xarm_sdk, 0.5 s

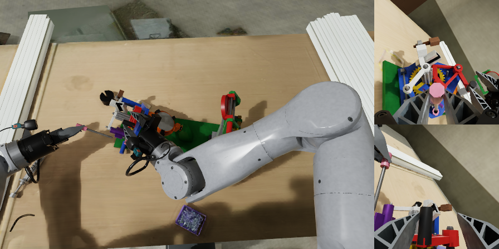R 417 165 189, 77 62 -17, 55 -51 66, 42. L 413 312 150, 51 -84 -19, -35 -40 85, 14. Camera 101 15 757, 46 -2 -89, -5 -100 0
right.set_servo_cartesian([416.9, 165.2, 189.0, 104.1, -46.9, 118.4])
right.set_gripper_position(433)
left.set_servo_cartesian([413.5, 311.7, 149.9, 102.4, -30.0, 25.0])
left.set_gripper_position(139)

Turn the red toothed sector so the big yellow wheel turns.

right.set_servo_cartesian([421.4, 160.8, 197.9, 103.1, -46.8, 118.8])
right.set_gripper_position(423)
left.set_servo_cartesian([413.5, 311.9, 149.9, 102.4, -30.0, 25.0])
left.set_gripper_position(0)
